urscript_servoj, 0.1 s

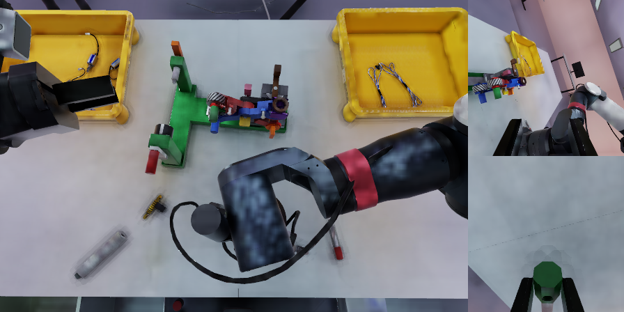R joints -73 -29 91 -110 -55 83 -56, 140 -50 41, -11 -13 -99, 95 -32 -7, 26. L joints 3 71 3 -123 143 37 112, 309 158 323, 37 -90 -22, -31 -34 89, 45. Camera 143 3 602, 29 0 -96, 1 -100 0
servoj([-1.2763, -0.5008, 1.5843, -1.9132, -0.9578, 1.4516, -0.9816]) # right
rq_move(109) # right
servoj([0.0453, 1.2337, 0.0532, -2.1514, 2.4889, 0.6483, 1.9592]) # left
rq_move(2) # left

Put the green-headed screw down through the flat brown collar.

servoj([-1.2069, -0.6059, 1.5010, -1.9494, -1.0111, 1.3159, -1.0386]) # right
rq_move(255) # right
rq_move(0) # left
